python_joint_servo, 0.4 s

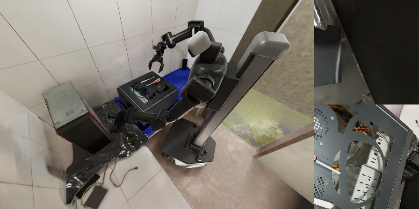R joints 57 -125 -48 -100 -66 10 50, 468 -138 317, 0 67 -74, 100 -1 0, 92. L joints -31 15 1 -56 46 33 43, 594 435 -1, 47 42 -78, 68 -74 1, 89. Camera 15 706 944, 29 -58 -76, -89 -45 1
right.servo_j([1.000, -2.175, -0.836, -1.752, -1.156, 0.171, 0.876])
right.gripper.move(0.092)
left.servo_j([-0.543, 0.264, 0.009, -0.971, 0.811, 0.584, 0.747])
left.gripper.move(0.089)

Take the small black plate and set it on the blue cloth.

left.servo_j([-0.545, 0.281, -0.016, -0.962, 0.835, 0.578, 0.748])
left.gripper.move(0.069)
